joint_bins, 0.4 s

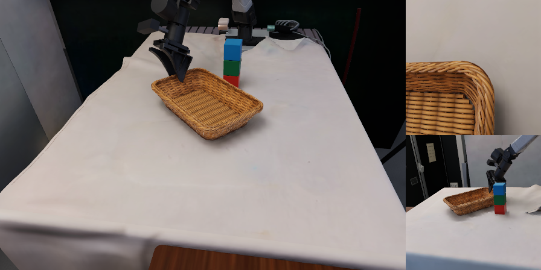R joints -28 115 78 -16 -7 24, 439 -190 57, 59 -17 -79, -65 -68 -34, 45. Camera 1209 17 453, -77 -14 -62, -15 99 -3

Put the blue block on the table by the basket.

128 127 128 128 127 128 162
